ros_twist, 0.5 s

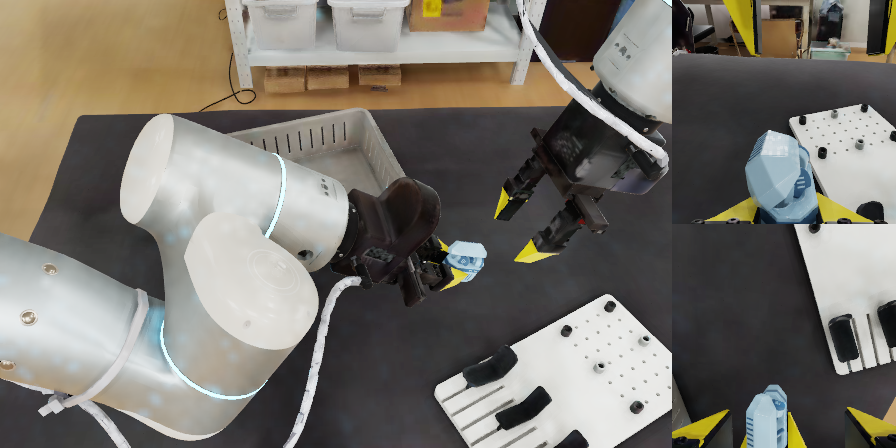R 497 -150 209, -6 35 -93, -99 -17 -1, 56. L 500 -91 141, 14 -80 -58, -99 -17 0, 23. Camera 101 47 681, 66 0 -75, -1 -100 -1

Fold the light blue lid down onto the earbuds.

right_twist: {linear: {x: 0.007, y: -0.039, z: 0.018}, angular: {x: 0.00, y: 0.00, z: 0.00}}
right_gripper: {position: 0.057}
left_twist: {linear: {x: 0.001, y: 0.000, z: 0.000}, angular: {x: 0.00, y: 0.00, z: 0.00}}
left_gripper: {position: 0.000}
